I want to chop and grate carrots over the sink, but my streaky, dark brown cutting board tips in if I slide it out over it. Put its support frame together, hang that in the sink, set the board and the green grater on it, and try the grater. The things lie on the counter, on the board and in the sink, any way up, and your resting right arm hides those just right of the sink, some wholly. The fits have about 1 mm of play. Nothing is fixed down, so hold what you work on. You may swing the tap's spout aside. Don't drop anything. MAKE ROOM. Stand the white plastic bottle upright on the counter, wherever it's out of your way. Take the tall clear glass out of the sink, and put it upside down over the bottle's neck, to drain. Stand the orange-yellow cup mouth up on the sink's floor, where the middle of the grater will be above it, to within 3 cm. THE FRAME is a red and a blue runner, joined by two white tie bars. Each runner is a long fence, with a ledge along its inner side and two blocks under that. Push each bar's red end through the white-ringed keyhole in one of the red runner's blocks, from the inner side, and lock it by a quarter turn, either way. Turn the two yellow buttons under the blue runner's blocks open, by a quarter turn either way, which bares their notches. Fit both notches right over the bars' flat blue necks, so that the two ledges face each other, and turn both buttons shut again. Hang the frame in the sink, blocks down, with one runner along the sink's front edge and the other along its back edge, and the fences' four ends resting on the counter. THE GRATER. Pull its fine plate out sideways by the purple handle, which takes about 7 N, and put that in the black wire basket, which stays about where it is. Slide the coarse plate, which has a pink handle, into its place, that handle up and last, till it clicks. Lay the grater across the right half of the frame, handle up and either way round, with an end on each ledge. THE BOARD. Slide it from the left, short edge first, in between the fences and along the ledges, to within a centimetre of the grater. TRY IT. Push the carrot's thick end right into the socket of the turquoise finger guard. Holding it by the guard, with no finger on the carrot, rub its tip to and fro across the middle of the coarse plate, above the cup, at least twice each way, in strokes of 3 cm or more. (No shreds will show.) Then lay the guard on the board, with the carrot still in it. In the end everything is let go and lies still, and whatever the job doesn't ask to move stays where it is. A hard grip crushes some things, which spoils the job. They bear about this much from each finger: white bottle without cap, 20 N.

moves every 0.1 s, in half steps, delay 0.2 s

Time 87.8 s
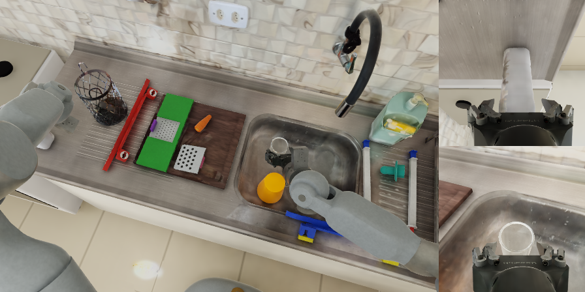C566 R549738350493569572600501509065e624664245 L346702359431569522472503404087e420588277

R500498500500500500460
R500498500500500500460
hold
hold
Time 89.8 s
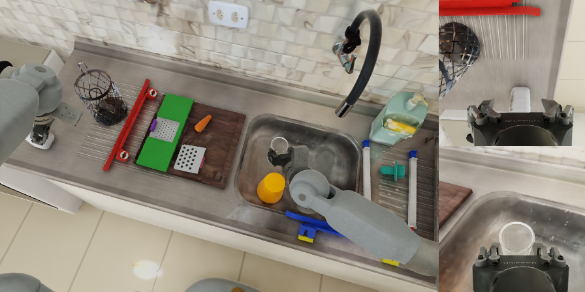C566 R549737350493569572600501509056e624663245 L377694352462590522470511405087e413576258

R499458498501500502490 L575500488498506462500
R489442492504498512490 L574500490498506462500
R483434482504498520490 L572498491500506462500e446536470
R488456486503500514490 L541496496501502477500e462526479
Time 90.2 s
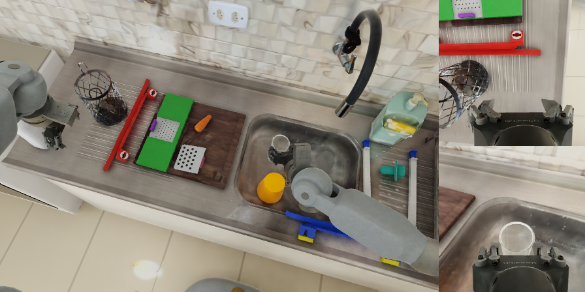C566 R549732350492569572600501509056e625661245 L391695349486597522470517406087e406578251

R486458487505500513490 L544496497501502477500
R477452478504498520490 L562496494499506469500
R474442476504498525490 L571500489498506462500
R473446474504500525490 L571498489500506462500
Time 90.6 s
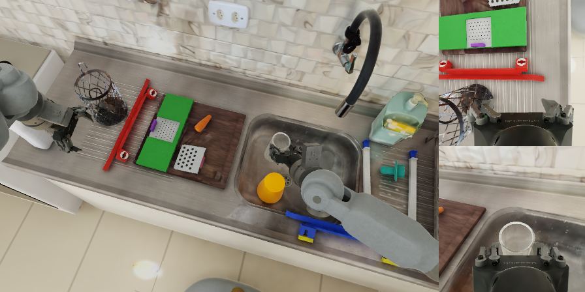C566 R545721346483565574599514510056e630659240 L404696346511597521472523407087e397584247

R466452475505498527490 L571498489500506462500e456552485
R464458474505498527490 L569500489498504462500e457560487
R462462475504500525490 L571500489500504462500
R459464474504498525490e506528477 L572496491500506462500
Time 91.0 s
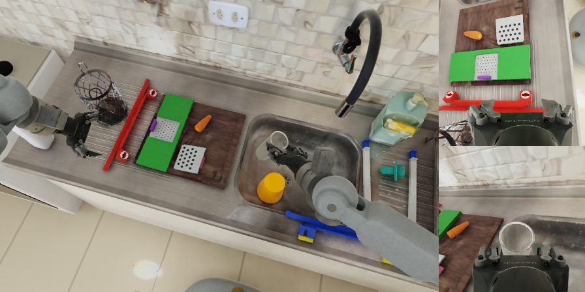C566 R540709342472558576594530512056e634659234 L420696343538591518476529407087e389593244

R455466474505498527490e504530478 L570500488498506462500
R457470475503500528490 L569500489500506462500
R452474473502498526490 L569500489500506462500e464588492
R453476475504500525490 L569500489498504462500e467598493
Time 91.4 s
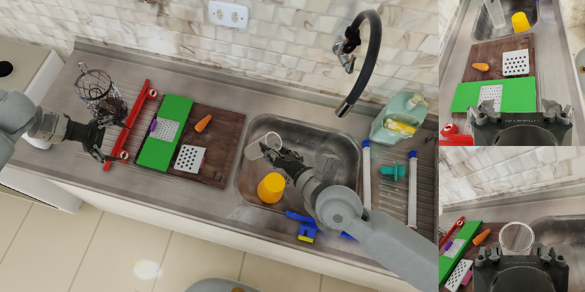C566 R533702338463551578589544514056e636663230 L433696341560579516481533408087e383604244

R452480473502500526490 L571496489500504462500
R449482472502500526490 L571494489500506462500
R448482475503500528490 L569502486498506462500
R445482473503500528490 L569502489500506462500
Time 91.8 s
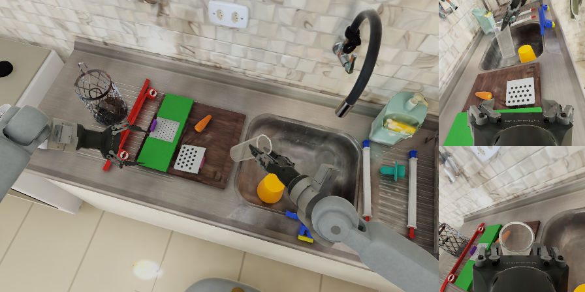C566 R523696333454540579578561515056e635668228 L450696337582556512488537408087e377624243

R448484475502500526490 L569498489500506462500
R448484475504500525490e480548492 L567496490498504462500
R467492486502500517490e485536492 L538494496500502478500
R472496485500500513490 L532496497501502481500
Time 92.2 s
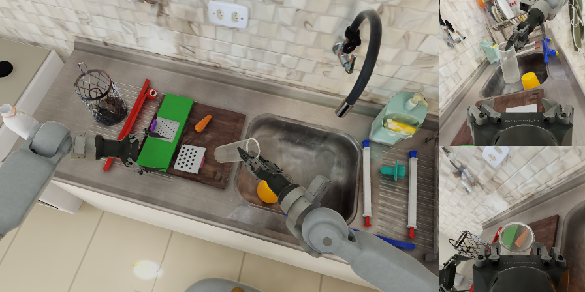C566 R513691329448528581566573516056e633674227 L465697334595532507495538408087e376646243

R475490491501502515490 L538494498502502478500
R468492487501500515490 L539502493500504478500
R477496492501500511490 L523498497501502486500e516558496
R483494493500500509490 L518498500501500488500e515548494
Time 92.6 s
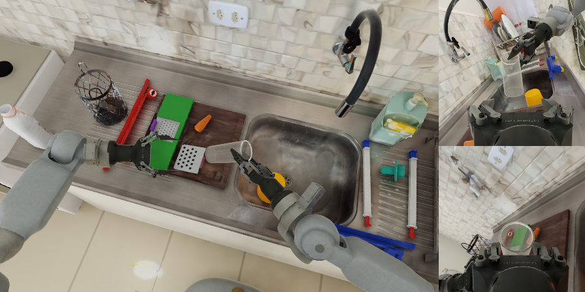C566 R509690327447523582559579517056e630680226 L472696332598518506499538407087e378658243

R483496493500500509490 L518498500501500488500
R483494493502500508490 L517500498500502491500
R486498494 L511498499501502493500
R487500493498500505490 L509498500501500493500
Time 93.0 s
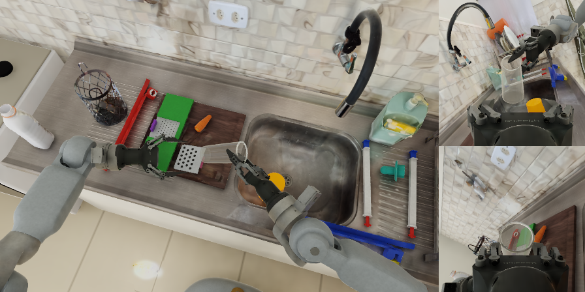C566 R505688326446519582554582517056e629682226 L477697331600508505501537407087e381668242

R487500493498500505490 L511500499501500493500
R487498493501500506490 L511500499499500494500e514532497
R488496495501500506490 L511500499499500494500e516534496
R488502495 L504498503
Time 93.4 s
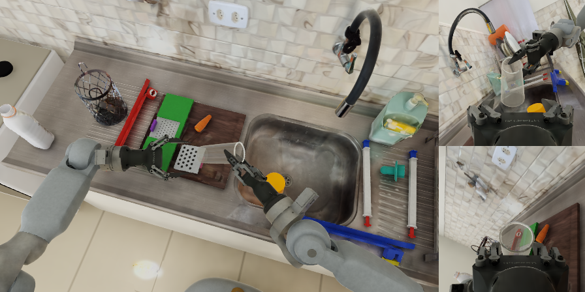C566 R504688325446517582552584517056e627684226 L480696331600503504502537407087e383672242

R491502496
R496502497 L497500504
R496502497
R496502497
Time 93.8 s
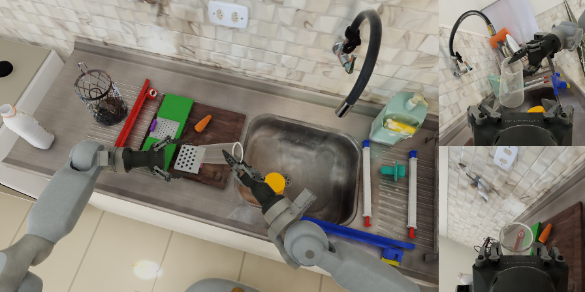C566 R502687325446515583550585518056e627685226 L482696330600500504503537407087e385677242

R496502497
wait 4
L516494505502504499489
L531492511504504500489
L533492512504504500491
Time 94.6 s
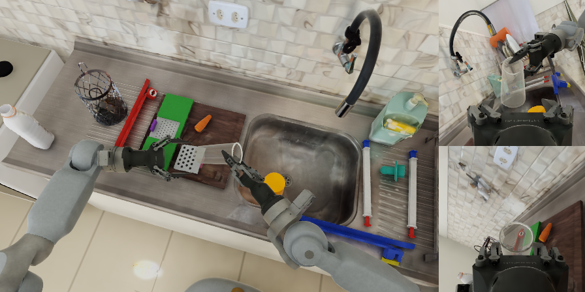C566 R502687325445515582550585517056e626685226 L482696331600500503503537407086e385677242

L527496504
L522498500
L521502498
L519500497
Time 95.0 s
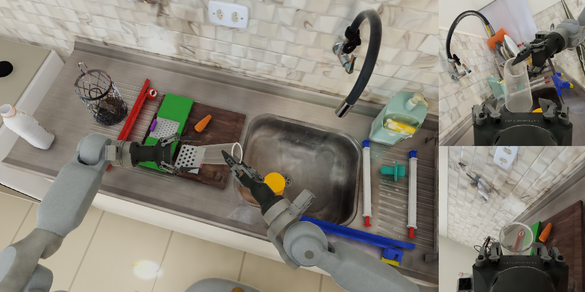C566 R502687325445515582550585517056e626685226 L487695333600500501501539408077e388680245

L514500497
L514500497
L516502496
L514500497
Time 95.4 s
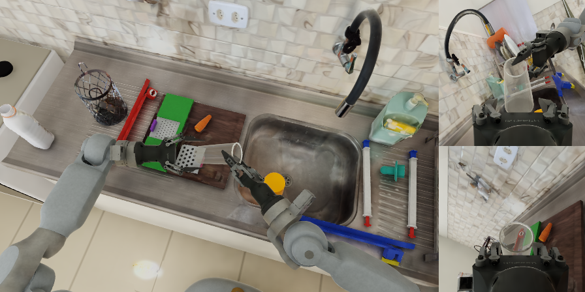C566 R502687325445515582550585517056e626685226 L490695333600500501501539408077e389681246

L510500497
L505500497
L504502498
hold
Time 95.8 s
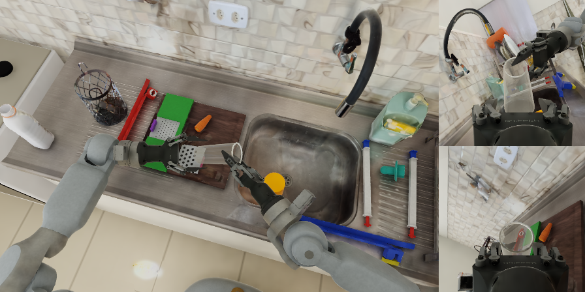C566 R502687325445515582550585517056e626685226 L492695333600500501501539408077e389681246

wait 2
L501500497498500501460
L500500500500500500460
L499500498500500500460
L500500500500500500460
